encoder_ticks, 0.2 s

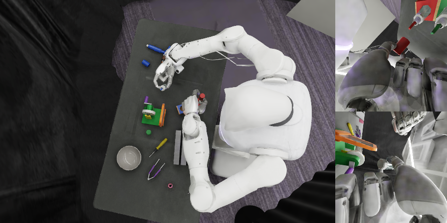R joints 49 -44 33 64 -57 32 35, 468 -141 170, -27 96 -4, -93 -24 28, 26, tips -50 -72 198, -49 -107 196, -28 -72 101, -7 -73 95, 13 -82 86. L joints 79 -37 -9 112 -77 2 -4, 262 -116 167, -43 -57 -70, 79 -61 1, 25, tips -47 73 194, -46 108 195, -26 75 101, -7 77 96, 12 80 85. Camera 393 244 1402, 3 -20 -98, -99 -14 0
2601,1550,2427,2771,1398,2413,2452,26,-50,-72,198,-49,-107,196,-28,-72,101,-7,-73,95,13,-82,86,2945,1621,1946,3320,1175,2070,2006,25,-47,73,194,-46,108,195,-26,75,101,-7,77,96,12,80,85

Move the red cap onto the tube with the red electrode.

2601,1550,2427,2771,1398,2413,2451,12,-50,-71,198,-49,-107,196,-28,-72,101,-7,-73,95,13,-82,86,2932,1650,1925,3306,1147,2061,1992,11,-47,73,194,-46,108,195,-26,75,101,-7,77,96,12,80,85
